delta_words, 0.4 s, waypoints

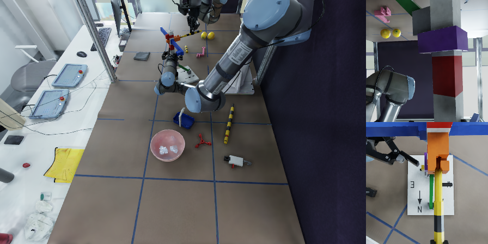R 51 657 1215, -8 100 -4, -47 0 88, 11. L -74 730 1125, 9 0 100, -100 1 9, 57. Camera 1016, -1 82 58, 100 2 0

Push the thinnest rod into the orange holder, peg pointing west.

R left 4 near 2 tipleft 1 close 11 L near 1 tipaway 0 open 1
